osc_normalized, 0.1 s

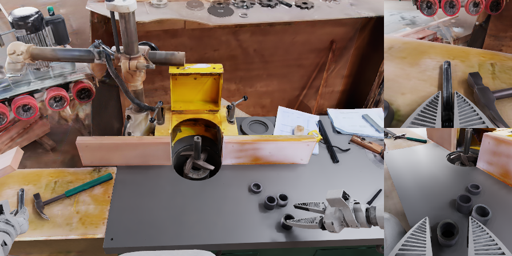R 475 -417 77, 43 67 -61, 84 -54 0, 66. L 560 574 23, 78 24 -58, 30 -95 1, 19. Camera -116 -17 1030, 74 -4 -67, -5 -100 1

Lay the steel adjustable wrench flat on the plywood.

[0.006, 0.008, -0.049, 0.000, 0.000, 0.000, -0.11, 0.000, 0.000, 0.000, 0.000, 0.000, 0.000, 0.37]
